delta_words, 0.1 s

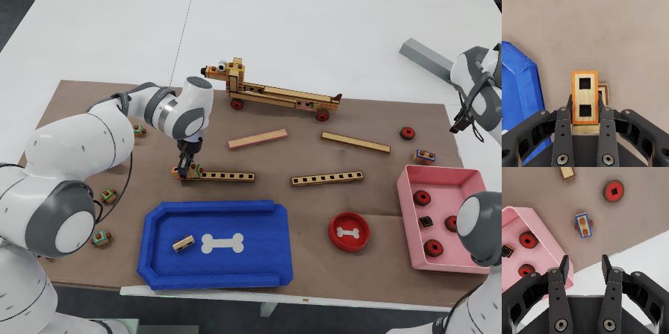R 649 763 614, 5 100 0, 54 -3 84, 49. L -202 925 529, -24 94 -25, 12 29 95, 32. Camera 975, 2 86 51, 100 -2 0

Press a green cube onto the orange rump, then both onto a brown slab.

R left 4 down 10 away 6 ccw 1 tipleft 3 open 1 L left 12 down 3 away 11 tipaway 2 ccw 2 tipleft 2 close 32
